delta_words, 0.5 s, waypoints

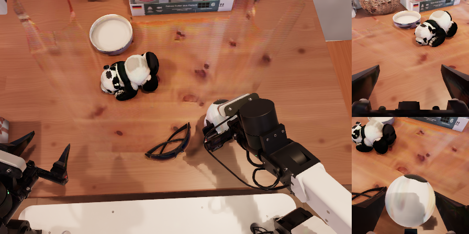R 110 687 234, -33 72 61, 88 0 47, 80. L -293 677 167, 28 41 87, 94 4 -33, 87. Camera 789, -1 95 32, 100 1 0

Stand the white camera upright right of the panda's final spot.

R left 1 up 8 away 2 tipaway 1 tipleft 1 close 40
